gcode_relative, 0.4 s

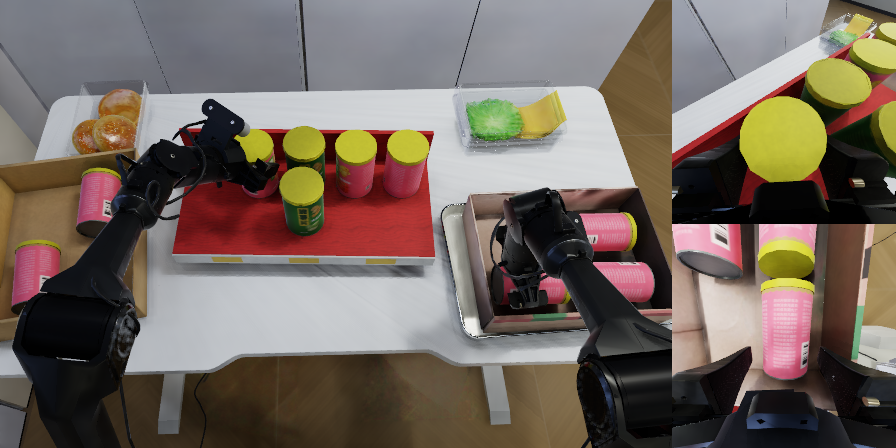R 326 -293 68, 3 -20 -98, -100 -5 -2, 87. L 515 145 130, 58 -46 -67, -61 -79 1, 68. Camera -7 1 846, 48 1 -88, 1 -100 0

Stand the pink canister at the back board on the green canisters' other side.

T1 G91 G1 X-1.1 Y-0.7 Z-22.5 A-0.3 B2.3 C-0.7 S82.6
T2 G91 G1 X0.4 Y-0.1 Z-1.4 A0.1 B0.2 C0.1 S80.7
